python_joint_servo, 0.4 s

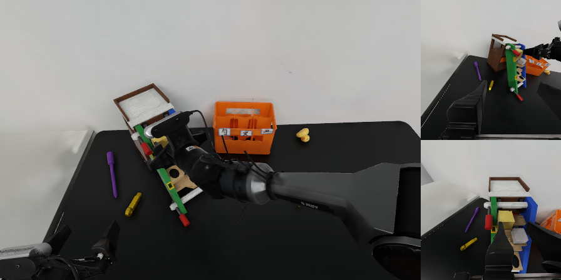R joints 59 120 -85 77 -22 -68, 384 160 216, 73 54 -42, 59 -81 -1, 45. L joints 0 0 2 -5 21 -9, 175 288 201, 94 -6 -33, 0 -99 17, 100. Camera 27 36 628, 65 3 -76, -1 -100 -4
right.servo_j([1.025, 2.097, -1.486, 1.340, -0.383, -1.186])
right.gripper.move(0.045)
left.servo_j([-0.003, 0.008, 0.029, -0.083, 0.358, -0.156])
left.gripper.move(0.100)

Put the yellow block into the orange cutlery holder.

right.servo_j([1.010, 2.125, -1.523, 1.310, -0.357, -1.187])
right.gripper.move(0.046)
